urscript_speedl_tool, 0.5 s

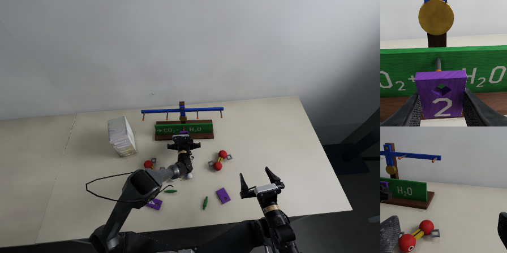R 231 769 293, -20 13 97, 98 -7 21, 100. L -57 901 549, -2 34 94, 100 -1 2, 41. Camera 983, -2 83 56, 100 3 0

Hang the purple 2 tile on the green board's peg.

speedl(in_tool([0.000, 0.000, 0.000, 0.00, 0.00, 0.00]), a=5) # right
rq_move(0) # right
speedl(in_tool([0.002, -0.001, 0.005, 0.00, 0.00, 0.00]), a=5) # left
rq_move(255) # left
